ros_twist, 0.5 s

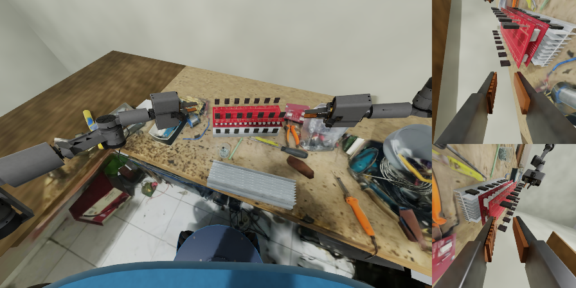R 600 -338 155, 26 91 -32, -14 36 92, 18. L 635 100 157, 47 -86 -21, -8 20 -98, 20. Base. Head 0 56. Camera 187 -2 554, 56 2 -83, 2 -100 -1

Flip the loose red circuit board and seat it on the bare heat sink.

right_twist: {linear: {x: 0.034, y: 0.018, z: -0.036}, angular: {x: 0.16, y: 0.20, z: -0.19}}
right_gripper: {position: 0.018}
left_twist: {linear: {x: -0.007, y: -0.023, z: -0.047}, angular: {x: 0.17, y: -0.07, z: -0.25}}
left_gripper: {position: 0.020}
cmd_vel: {linear: {x: 0.000, y: 0.000}, angular: {z: 0.000}}
head: {pan: 0.00, tilt: 0.00}
